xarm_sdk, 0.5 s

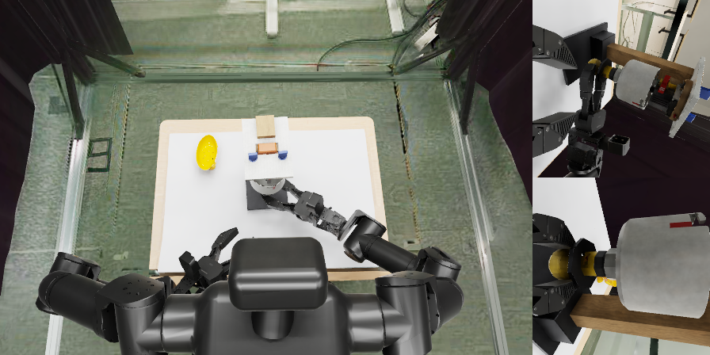R 409 -7 83, 51 82 -26, 85 -53 -1, 44. L 239 67 161, 73 -63 -25, -52 -76 38, 62. Camera 3 16 1334, 34 -1 -94, -2 -100 1
right.set_servo_cartesian([409.1, -6.8, 82.8, -178.8, -75.0, 57.0])
right.set_gripper_position(348)
left.set_servo_cartesian([238.9, 66.9, 160.6, 123.4, -62.6, 19.1])
left.set_gripper_position(491)

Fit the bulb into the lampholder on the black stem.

right.set_servo_cartesian([413.0, -8.1, 84.6, -179.8, -75.3, 69.0])
right.set_gripper_position(249)
left.set_servo_cartesian([238.9, 67.0, 160.9, 123.3, -62.6, 19.2])
left.set_gripper_position(497)
